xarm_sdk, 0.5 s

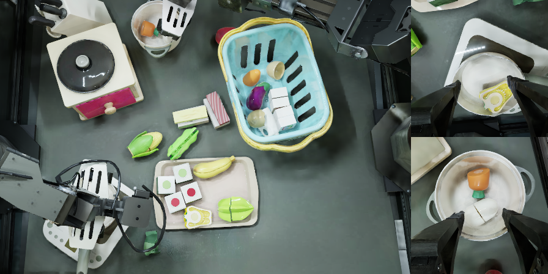R 304 74 69, 10 41 -91, 96 -27 -2, 47. L -95 210 88, 8 -3 -100, -98 16 -8, 59. Camera -166 3 891, 23 0 -97, -4 -100 -1
right.set_servo_cartesian([304.0, 74.3, 68.8, -178.9, -24.9, 73.6])
right.set_gripper_position(673)
left.set_servo_cartesian([-95.2, 210.3, 88.3, -175.3, -0.7, -99.0])
left.set_gripper_position(850)

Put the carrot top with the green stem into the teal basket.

right.set_servo_cartesian([313.0, 86.6, 79.9, -179.5, -26.4, 74.7])
right.set_gripper_position(667)
